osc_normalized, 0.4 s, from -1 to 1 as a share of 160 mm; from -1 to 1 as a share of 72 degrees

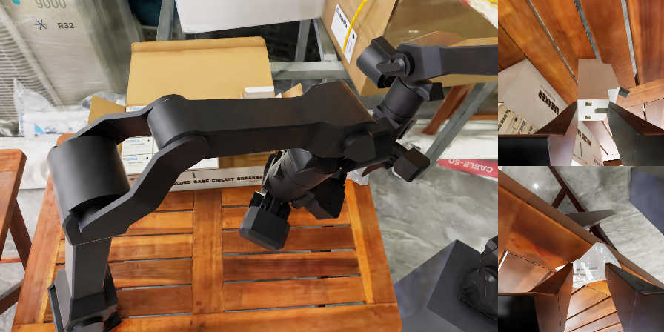R 245 -150 15, -21 27 -94, -79 -62 0, 27. L 152 40 83, 14 31 -94, -91 41 0, 23. Camera -111 80 636, 51 -3 -86, -5 -100 1

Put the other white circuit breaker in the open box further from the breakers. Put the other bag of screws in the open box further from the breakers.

[0.093, -0.134, 0.336, -0.004, -0.007, -0.095, 0.49, 0.041, -0.003, 0.487, -0.102, -0.009, -0.426, 0.71]
